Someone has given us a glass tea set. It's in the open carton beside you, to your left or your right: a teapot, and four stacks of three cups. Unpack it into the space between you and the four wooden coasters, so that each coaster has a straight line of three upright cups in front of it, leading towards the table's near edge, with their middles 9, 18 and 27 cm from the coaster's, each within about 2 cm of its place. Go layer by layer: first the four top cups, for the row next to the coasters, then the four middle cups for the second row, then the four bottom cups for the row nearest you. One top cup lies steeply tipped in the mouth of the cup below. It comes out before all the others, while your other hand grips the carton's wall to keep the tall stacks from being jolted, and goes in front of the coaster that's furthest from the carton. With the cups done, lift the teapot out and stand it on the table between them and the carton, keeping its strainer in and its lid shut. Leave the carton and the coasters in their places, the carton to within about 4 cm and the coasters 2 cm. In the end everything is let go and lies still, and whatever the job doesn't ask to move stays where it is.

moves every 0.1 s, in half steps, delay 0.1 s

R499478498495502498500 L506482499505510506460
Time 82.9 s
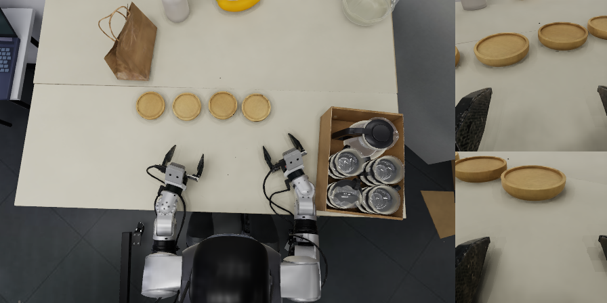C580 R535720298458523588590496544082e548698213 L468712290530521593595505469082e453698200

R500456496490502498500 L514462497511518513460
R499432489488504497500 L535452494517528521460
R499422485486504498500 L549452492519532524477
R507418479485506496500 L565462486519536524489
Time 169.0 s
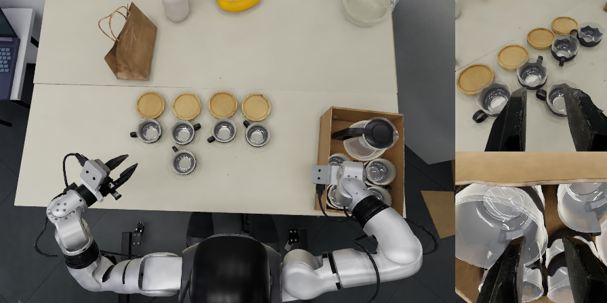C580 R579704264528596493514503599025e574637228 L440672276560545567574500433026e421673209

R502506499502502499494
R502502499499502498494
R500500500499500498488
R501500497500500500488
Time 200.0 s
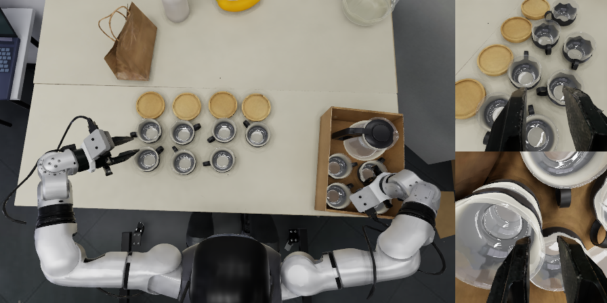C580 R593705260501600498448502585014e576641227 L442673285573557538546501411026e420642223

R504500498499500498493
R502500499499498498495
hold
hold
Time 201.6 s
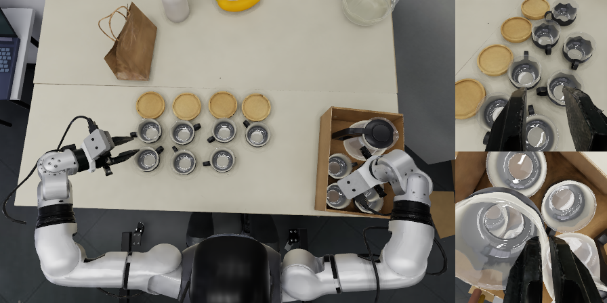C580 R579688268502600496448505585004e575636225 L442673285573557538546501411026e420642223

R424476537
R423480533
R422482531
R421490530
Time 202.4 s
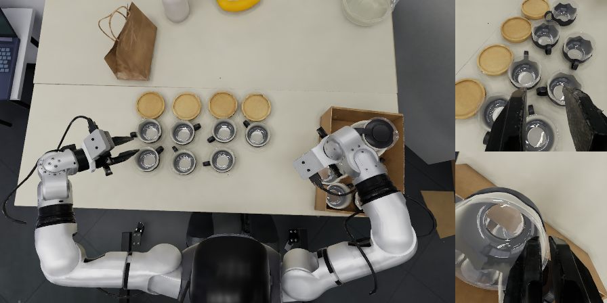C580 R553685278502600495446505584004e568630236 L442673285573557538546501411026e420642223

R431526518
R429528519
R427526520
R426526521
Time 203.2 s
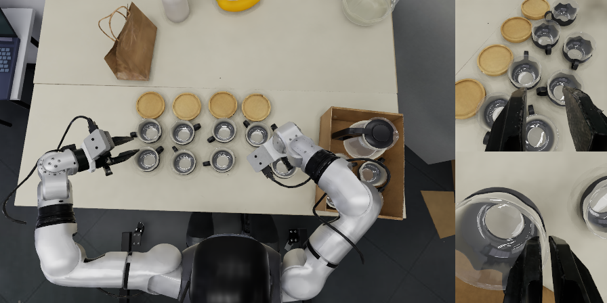C580 R528697283503600494446507584004e553631252 L442673285573557538546501411026e420642223

R435526518506504504500
R454514516508502503500
R466512517508504503500
R471516514505502502500
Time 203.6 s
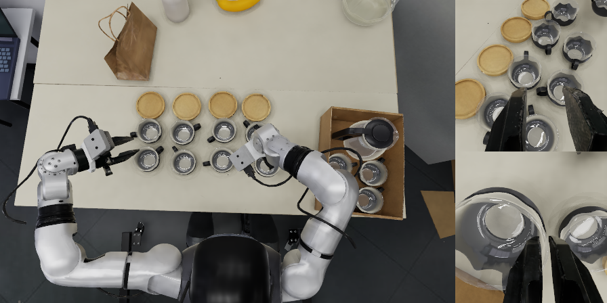C580 R519703285503600495447506584004e545635257 L442673285573557538546501411026e420642223

R468518511
R475512512505502502500
R481504511505502502500
R487504511
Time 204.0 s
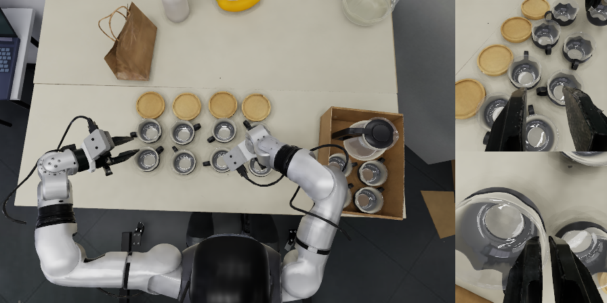C580 R515707285503600496447505584004e542637259 L442673285573557538546501411026e420642223

R491504509
R490506507
R491506509
R491508509
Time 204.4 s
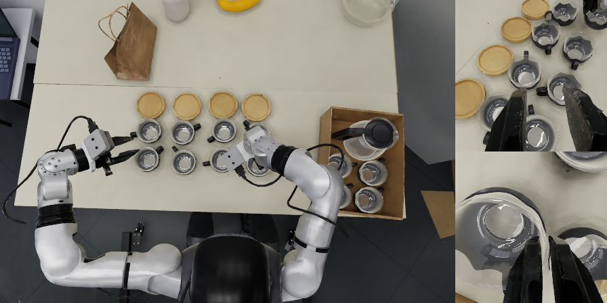C580 R514710285503600496447505585004e541639259 L442673285573557538546501411026e420642223

R493506508
R493500508
R495494509
R497492508
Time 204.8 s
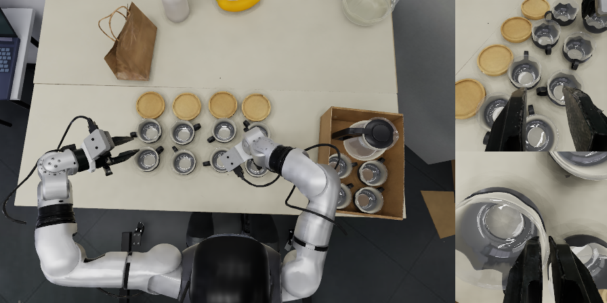C580 R513712285502600496447505585004e540641260 L442673285573557538546501411026e420642223

R497492508
R497492508
R497492508
R496492506
R496492506
R496494506
R495494504
R495494504
R498494505
R495492504
R495494504
R497494504
R495494504
R495494504
R497492504
R497494504
R495494504
R495494504
R497494504
R497492504
R497492504
R495494504
R496494506
R496492506
R498492505
R497494504
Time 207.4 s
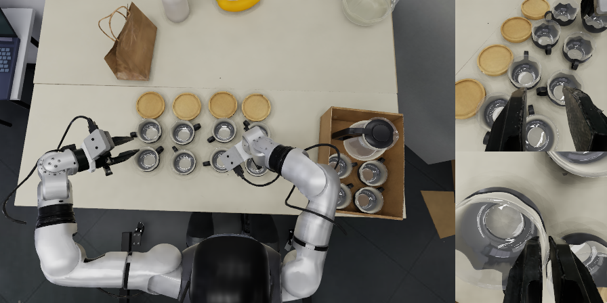C580 R513712286502600496448504585004e540641260 L442673285573557538546501411026e420642223

R497494504
R495502504
R494512505504500503500
R494518505
R495516507
R495510507
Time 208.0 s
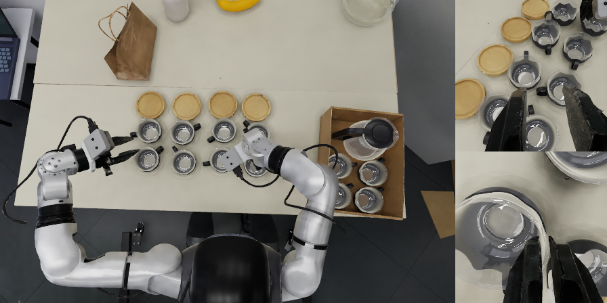C580 R512715285501600496448504585004e540643260 L442673285573557538546501411026e420642223

R497506508
R499500507
R500500504
R499500503503500501523
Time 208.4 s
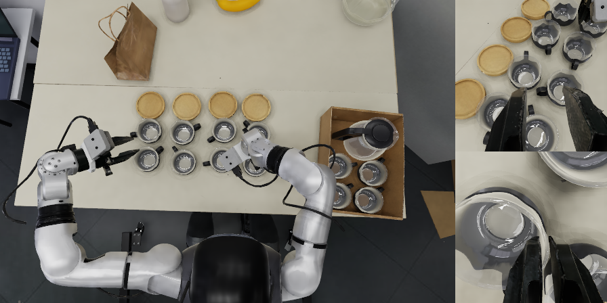C580 R512716286501600497448503586004e539644260 L442673285573557538546501411026e420642223

R499500503503500501523
R499498503502498499515
R499496503
R501496502
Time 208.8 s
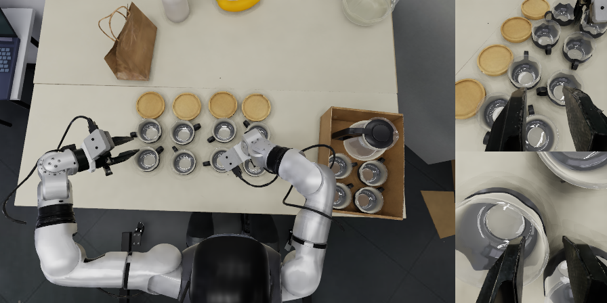C580 R512716286501600498448503586025e539644260 L442673285573557538546501411026e420642223

R502496504
R499496503
R500472504503500501500
R502446504503502501500
R512430501503514505500
R521430498503526512500
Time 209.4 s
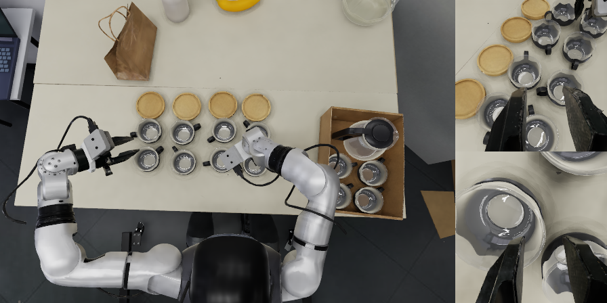C580 R513711287501600499449501586026e541641259 L442673285573557538546501411026e420642223

R538444495505534515500
R546454493506536517500
R550466493506538517500
R551470495506538517500
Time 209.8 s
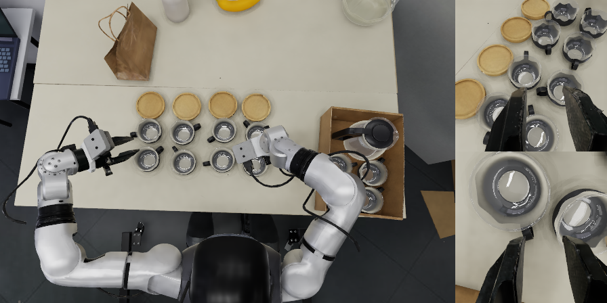C580 R522702287493600503470495595026e551634254 L442673285573557538546501411026e420642223

R554474496508536516500
R559474498508538516500
R557476494507538514500
R558476496507538514500
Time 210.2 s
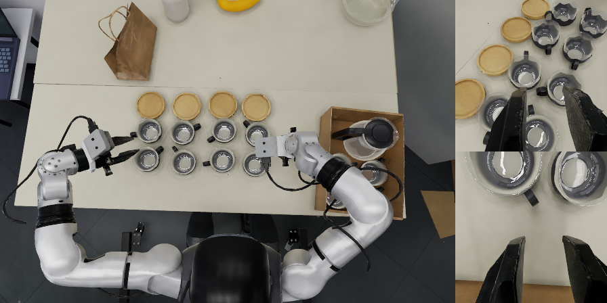C580 R534697287485598510496489599026e561633246 L442673285573557538546501411026e420642223

R557476494507538514500
R557478494507538514500
R557478494507538514500
R557480494507538514500
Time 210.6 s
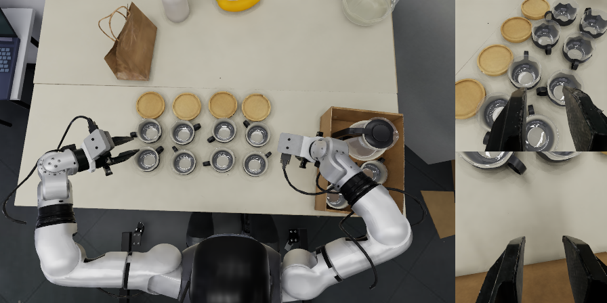C580 R546694286480596519523486596026e569633237 L442673285573557538546501411026e420642223

R556482493508538516500
R557484494508538516500
R560486495509540514500
R560488495509538514500
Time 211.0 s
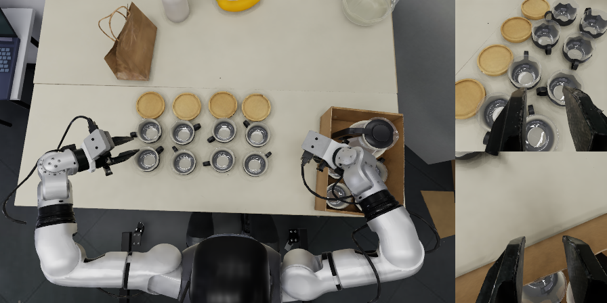C580 R557691284477593529548485587026e573635228 L442673285573557538546501411026e420642223

R559490493510538515500
R560494495510540515500
R559500493510540515500
R558502492509540514500
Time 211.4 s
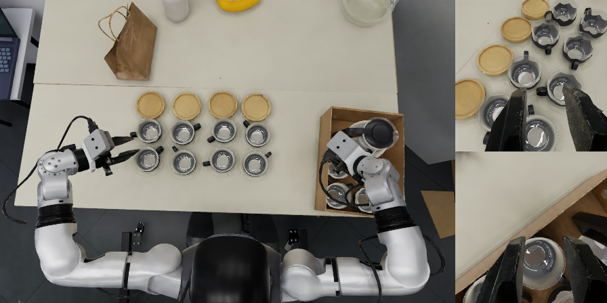C580 R569690282478589539569486571026e576637220 L442673285573557538546501411026e420642223

R559508489509540514500
R557510490510540515500
R556516488510540515500
R556518488511540514500
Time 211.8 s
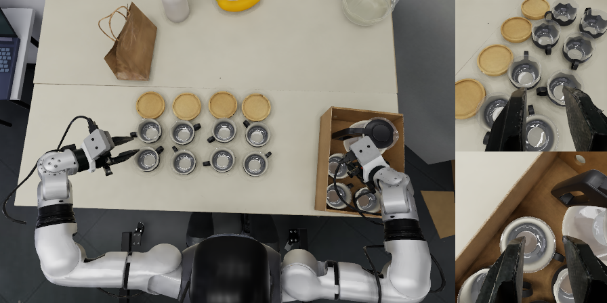C580 R580692279482585549586489550026e577639215 L442673285573557538546501411026e420642223

R556526486511540513500
R552526488509538514500
R534518492507526510500
R529518495506524508500
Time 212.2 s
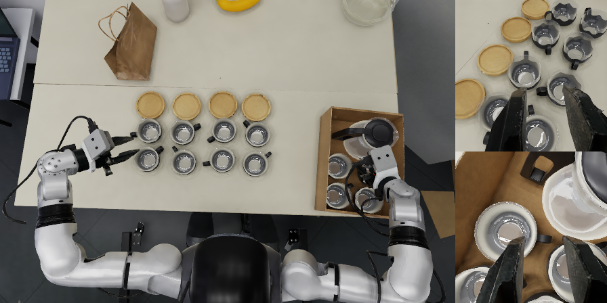C580 R590696276489582556596494528026e577640213 L442673285573557538546501411026e420642223

R522518496506520508500
R523520493506520508500
R518516496505518506500
R511510499504512505500
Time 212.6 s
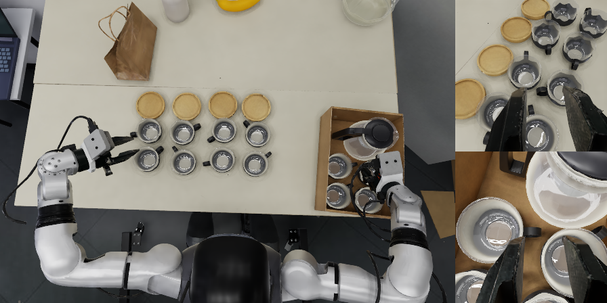C580 R594700274492580560599498516026e577640213 L442673285573557538546501411026e420642223

R507510501504510503500
R506512499504510503500
R506516499502510504500
R505516497503512505500
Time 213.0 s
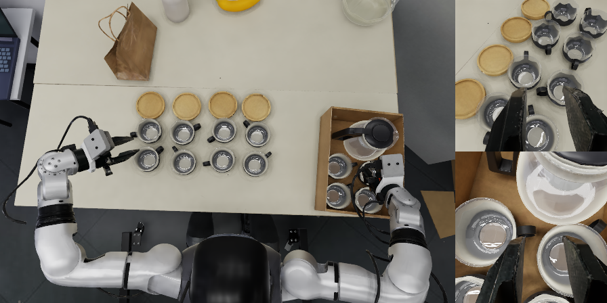C580 R596702274495578562600499509026e577640214 L442673285573557538546501411026e420642223

R506514499503510505500
R504508500502508504500
R504504500
hold
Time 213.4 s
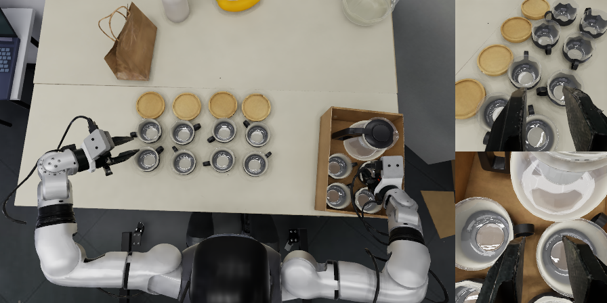C580 R596704274496578563600502504026e577640215 L442673285573557538546501411026e420642223

hold
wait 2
R496518497502490499500
R493534495502482499500
R496542495502486499500
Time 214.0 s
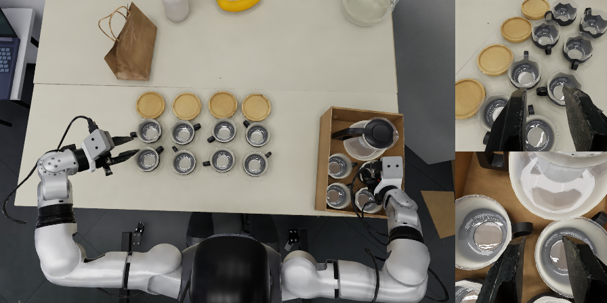C580 R596706273495578562600501507026e577641217 L442673285573557538546501411026e420642223

R503536501
R504528503
R505522502
R506512499e504514498
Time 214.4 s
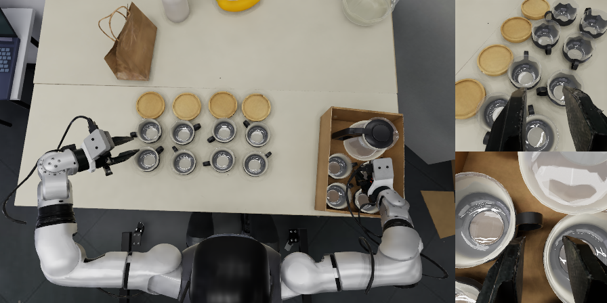C580 R595713273491578562599502512026e577643223 L442673285573557538546501411026e420642223

R505508497e505512491
R504498505502500499494
R501488515504498500494
R504494503502500499488
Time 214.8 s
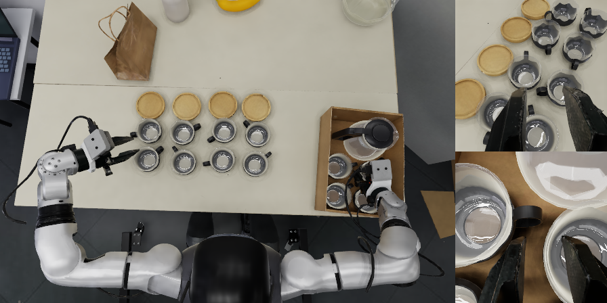C580 R595715273491578562599502511023e577645223 L442673285573557538546501411026e420642223

R504498498500500500488
R503498496500500500490
R503498496500500500493
R503500496500500500495
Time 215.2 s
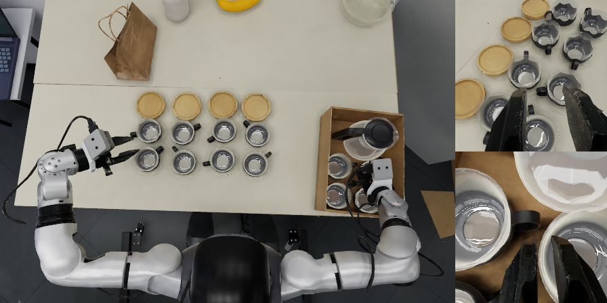C580 R595715274491578563599502512007e577645223 L442673285573557538546501411026e420642223

R503500496499500498495
R501500497499500498495
R501500497499500498495
R501480497500500500504
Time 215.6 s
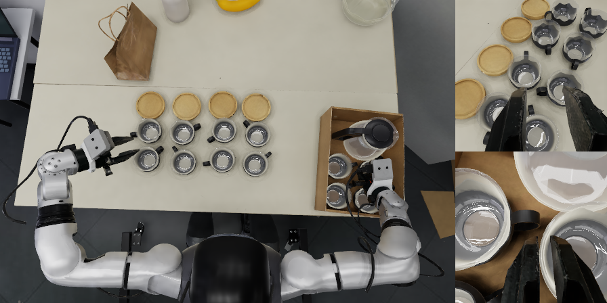C580 R595715274491577563599502512006e577645222 L442673285573557538546501411026e420642223

R501458497
R495436489496490502500
R482434482491480504500
R474438468486472503500
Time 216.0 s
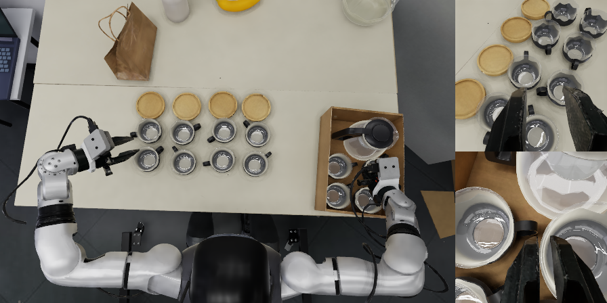C580 R595706273490577563599502514006e577641218 L442673285573557538546501411026e420642223

R462440467482468504500
R451442468482466504500
R450442471484466503500
R441448475487466504500
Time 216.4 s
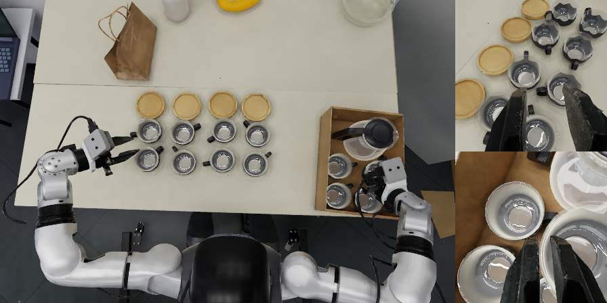C580 R589696268477581553595508530006e576639209 L442673285573557538546501411026e420642223

R436450482490466503500
R428454493492466502500
R425458497494466501500
R423464502498468501500
